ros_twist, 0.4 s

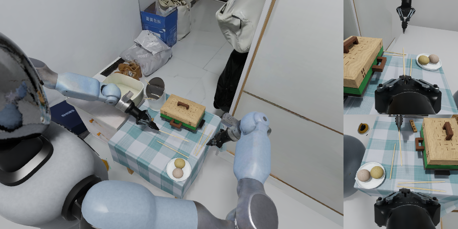R 511 -259 113, -4 50 -87, 100 8 0, 1. L 475 8 87, 9 -84 -53, -99 -14 5, 3. Camera -26 -387 1001, 53 33 -78, 52 -86 0

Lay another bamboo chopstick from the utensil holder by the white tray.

right_twist: {linear: {x: 0.000, y: 0.000, z: 0.000}, angular: {x: 0.00, y: 0.00, z: 0.00}}
right_gripper: {position: 0.002}
left_twist: {linear: {x: -0.005, y: -0.038, z: -0.085}, angular: {x: -0.06, y: -0.09, z: -0.26}}
left_gripper: {position: 0.000}
